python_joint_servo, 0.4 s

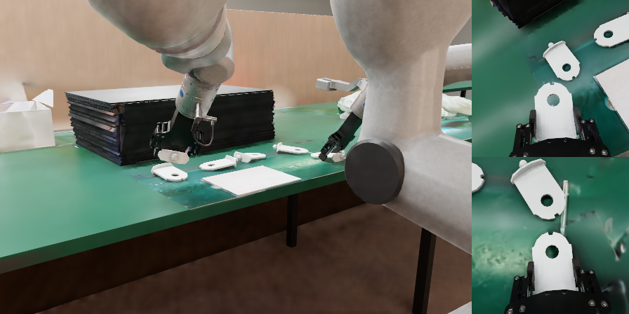R joints -27 38 -15 -124 53 44 -35, 317 -223 18, 56 6 -83, 12 -99 0, 51. L joints 25 57 19 -132 -44 40 30, 335 234 87, 68 -8 -73, -38 -89 -25, 52. Camera -354 625 276, 76 -60 -25, -62 -78 0
right.servo_j([-0.479, 0.659, -0.260, -2.158, 0.923, 0.761, -0.608])
right.gripper.move(0.051)
left.servo_j([0.439, 1.001, 0.335, -2.310, -0.774, 0.706, 0.518])
left.gripper.move(0.052)

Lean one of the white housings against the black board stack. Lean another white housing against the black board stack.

right.servo_j([-0.479, 0.661, -0.260, -2.158, 0.923, 0.761, -0.606])
right.gripper.move(0.010)
left.gripper.move(0.011)
